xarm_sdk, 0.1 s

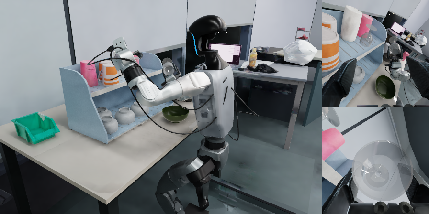R 296 -162 251, 61 -17 77, -77 -35 53, 55. L 302 128 335, 44 -89 -14, -78 -46 42, 77. Camera -343 922 528, 49 -78 -37, -85 -53 0
right.set_servo_cartesian([295.9, -162.1, 250.7, 34.5, -20.1, 101.0])
right.set_gripper_position(564)
left.set_servo_cartesian([302.3, 128.3, 334.7, 108.9, -63.4, 9.2])
left.set_gripper_position(783)

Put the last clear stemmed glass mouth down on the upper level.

right.set_servo_cartesian([293.8, -128.1, 256.0, 33.7, -8.2, 102.8])
right.set_gripper_position(372)
left.set_servo_cartesian([302.1, 128.3, 334.8, 109.1, -63.3, 9.0])
left.set_gripper_position(774)
